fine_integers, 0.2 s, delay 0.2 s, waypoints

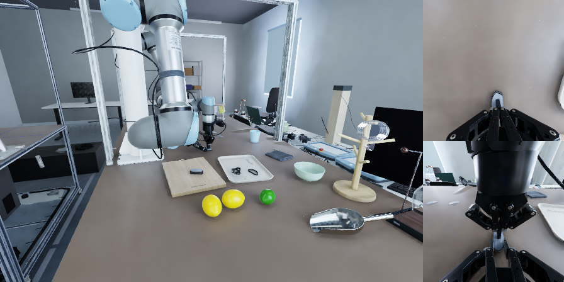R 383 -65 17, 81 12 -57, 14 -99 -1, 29. L 412 -62 26, 0 0 -100, 15 -99 0, 0. Camera 49 -1247 464, 29 91 -31, 95 -31 0
38333,-6479,1672,-27136,-1859,-14130,2870,41221,-6186,2628,-31295,-2412,-4,0

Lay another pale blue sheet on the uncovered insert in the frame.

38228,-6611,1496,-27142,-2064,-14019,33,41376,-6311,2340,-31291,-2426,-14,0
